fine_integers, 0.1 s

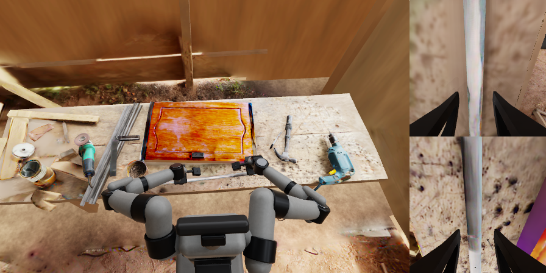R 386 -247 27, -1 -1 -100, 100 6 -1, 38. L 356 139 21, -1 0 -100, -100 -8 1, 38. Camera -109 20 1234, 52 -2 -85, -5 -100 -1
38595,-24717,2684,-21490,-22916,126,3830,35567,13878,2148,23107,-21228,-105,3846

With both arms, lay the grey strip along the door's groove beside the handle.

38307,-24504,1624,-21406,-22864,158,3806,35545,13617,1442,23008,-21275,-35,3796
